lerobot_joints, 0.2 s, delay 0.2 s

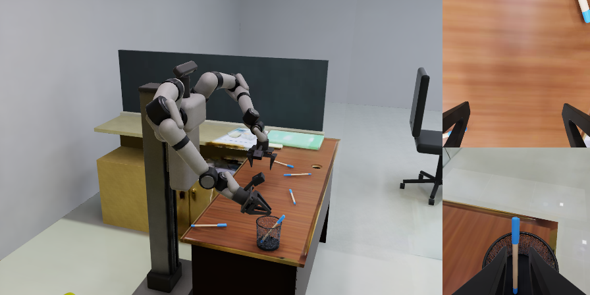R joints -79 70 -114 -96 88 -26 3, 485 -325 139, 86 19 -48, 21 -98 0, 21. L joints -54 73 -75 -141 -7 57 -58, 341 186 89, -3 1 -100, -100 -1 3, 89. Torso joints 560. Base. Camera 746 -1626 857, -30 89 -34, 95 32 0
{"right_j1.pos": -78.9, "right_j2.pos": 70.4, "right_j3.pos": -114.0, "right_j4.pos": -96.0, "right_j5.pos": 88.2, "right_j6.pos": -25.8, "right_j7.pos": 3.2, "right_grip.pos": 24, "left_j1.pos": -53.6, "left_j2.pos": 73.4, "left_j3.pos": -75.1, "left_j4.pos": -140.7, "left_j5.pos": -6.7, "left_j6.pos": 57.4, "left_j7.pos": -58.2, "left_grip.pos": 99, "t1.pos": 560.0, "forward.pos": 0.0, "left.pos": 0.0, "turn_left.pos": 0.0}

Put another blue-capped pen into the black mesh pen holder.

{"right_j1.pos": -87.5, "right_j2.pos": 77.2, "right_j3.pos": -115.8, "right_j4.pos": -101.7, "right_j5.pos": 87.6, "right_j6.pos": -19.6, "right_j7.pos": 2.2, "right_grip.pos": 39, "left_j1.pos": -53.6, "left_j2.pos": 73.4, "left_j3.pos": -75.1, "left_j4.pos": -140.7, "left_j5.pos": -6.7, "left_j6.pos": 57.4, "left_j7.pos": -58.2, "left_grip.pos": 99, "t1.pos": 560.0, "forward.pos": 0.1, "left.pos": 0.0, "turn_left.pos": 0.0}
